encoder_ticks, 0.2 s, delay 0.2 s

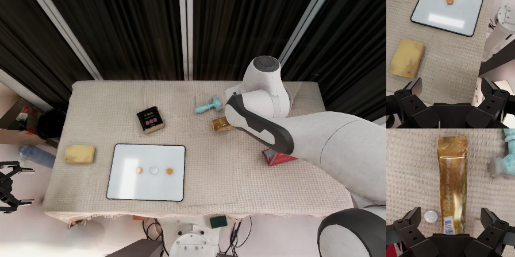R joints -7 41 23 -95 -21 132 -129, 667 -109 79, 1 -2 -100, 95 32 0, 85. L joints 29 -5 30 -144 -24 121 95, 261 539 169, 20 -43 -88, -91 -42 0, 85. Camera 260 36 843, 39 5 -92, 17 -99 2
1969,2509,2304,962,1809,3550,578,85,2378,1986,2394,409,1780,3421,3126,85

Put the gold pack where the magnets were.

1969,2509,2304,962,1820,3553,570,85,2378,1986,2394,409,1780,3421,3126,85
